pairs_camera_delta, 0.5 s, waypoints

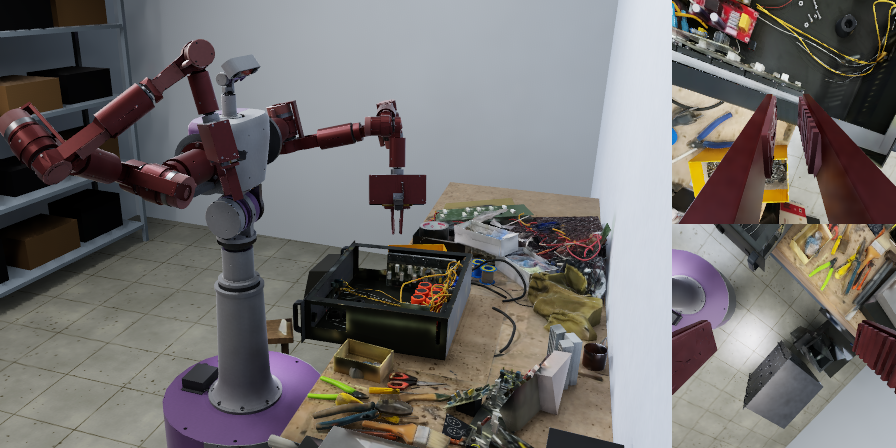R -230 -72 1430, 24 94 24, 35 15 -93, 92. L 176 16 1861, 0 99 10, -100 0 0, 14. Camera 835, 0 -94 -34

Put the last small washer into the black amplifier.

R: position x=+0 y=+0 z=+0 grip=-1 | L: position x=+1 y=-4 z=+2 rotation rx=+0.2 ry=-0.1 rz=-0.1 grip=-1
